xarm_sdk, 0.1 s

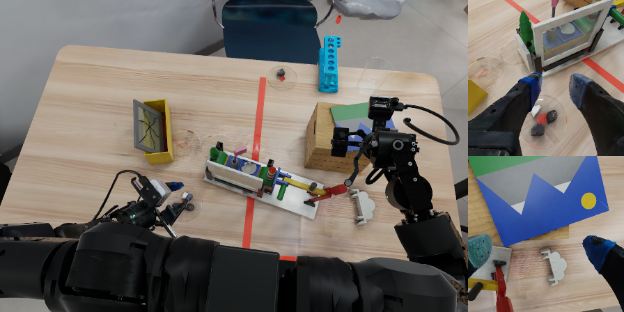R 343 -231 181, 47 -12 -88, -3 -99 12, 89. L 194 161 138, 67 -60 -43, -68 -74 -2, 27. Camera -6 22 863, 38 5 -92, 13 -99 0
right.set_servo_cartesian([343.2, -231.3, 180.5, 172.5, -27.8, 1.6])
right.set_gripper_position(817)
left.set_servo_cartesian([194.4, 161.0, 138.2, -177.7, -64.6, -44.5])
left.set_gripper_position(251)

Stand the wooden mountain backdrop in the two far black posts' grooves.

right.set_servo_cartesian([339.4, -236.6, 185.2, 179.3, -32.1, -5.2])
right.set_gripper_position(439)
left.set_servo_cartesian([194.7, 161.1, 138.3, -177.6, -64.7, -44.5])
left.set_gripper_position(259)
